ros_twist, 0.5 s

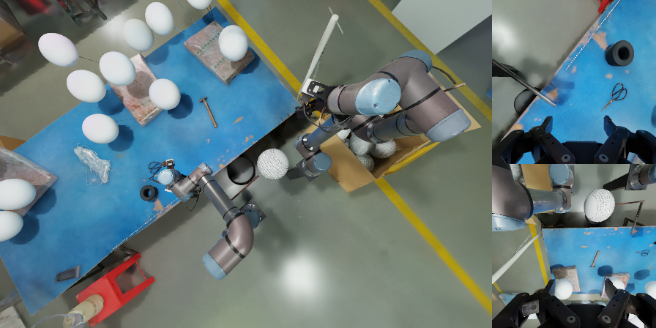R 263 -194 811, 48 -2 -88, 2 100 -1, 87. L 496 481 279, 20 8 -98, 77 60 21, 88. Camera 134 157 1486, 12 -5 -99, -61 -79 -4

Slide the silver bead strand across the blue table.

right_twist: {linear: {x: 0.000, y: 0.000, z: 0.000}, angular: {x: 0.00, y: 0.00, z: 0.00}}
right_gripper: {position: 0.087}
left_twist: {linear: {x: -0.048, y: 0.119, z: -0.203}, angular: {x: 0.00, y: 0.22, z: -0.56}}
left_gripper: {position: 0.088}
